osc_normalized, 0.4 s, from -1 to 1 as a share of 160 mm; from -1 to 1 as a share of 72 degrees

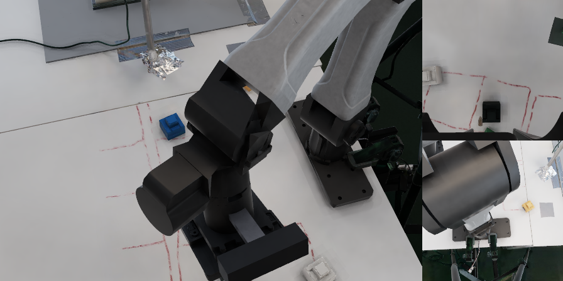R 218 125 69, -3 34 -94, 99 14 2, 54. Camera 310 375 721, -16 -52 -84, -96 29 0

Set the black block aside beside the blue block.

[-0.002, 0.001, -0.003, 0.002, -0.003, 0.001, -0.46]
